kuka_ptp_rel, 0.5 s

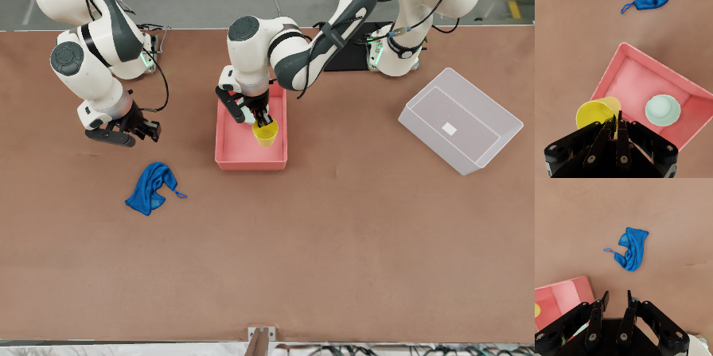R joints 26 -12 -3 -144 6 135 33, 409 -329 212, 2 8 -100, -24 -97 -8, 42. L joints -38 20 -23 -108 19 125 -12, 354 6 188, 11 6 -99, -85 -51 -12, 6. Camera 834 43 1081, -32 -2 -95, 0 100 -2

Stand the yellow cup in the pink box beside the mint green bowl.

R: GRIP(42.2)
L: PTP_REL {A1 -0.42, A2 1.01, A3 -0.05, A4 1.10, A5 0.40, A6 -0.24, A7 -0.50}
L: GRIP(0.2)
